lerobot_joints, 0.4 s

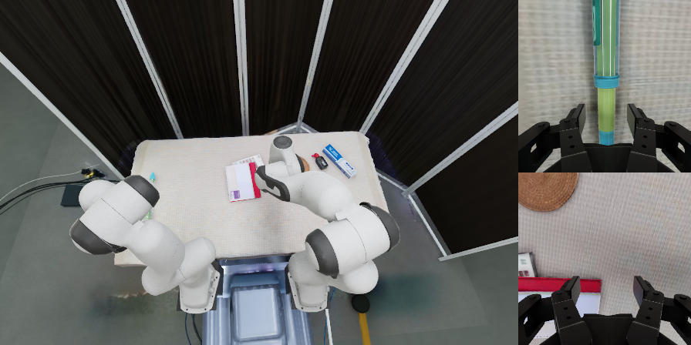R joints 9 -13 11 -151 4 138 48, 394 -108 185, 0 0 -100, -97 -25 0, 59. L joints 31 8 23 -157 -22 155 25, 206 536 33, 1 -17 -98, 7 -98 17, 46. Camera -134 -10 1260, 47 -1 -88, -1 -100 1
{"right_j1.pos": 8.6, "right_j2.pos": -13.0, "right_j3.pos": 11.5, "right_j4.pos": -150.6, "right_j5.pos": 3.7, "right_j6.pos": 137.8, "right_j7.pos": 47.7, "right_grip.pos": 70, "left_j1.pos": 31.0, "left_j2.pos": 7.5, "left_j3.pos": 22.6, "left_j4.pos": -157.1, "left_j5.pos": -21.9, "left_j6.pos": 154.7, "left_j7.pos": 25.2, "left_grip.pos": 54}

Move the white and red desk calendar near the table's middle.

{"right_j1.pos": 8.8, "right_j2.pos": -13.7, "right_j3.pos": 11.6, "right_j4.pos": -152.0, "right_j5.pos": 4.0, "right_j6.pos": 138.5, "right_j7.pos": 49.7, "right_grip.pos": 67, "left_j1.pos": 28.9, "left_j2.pos": -1.0, "left_j3.pos": 23.4, "left_j4.pos": -158.0, "left_j5.pos": -11.8, "left_j6.pos": 149.4, "left_j7.pos": 18.6, "left_grip.pos": 53}
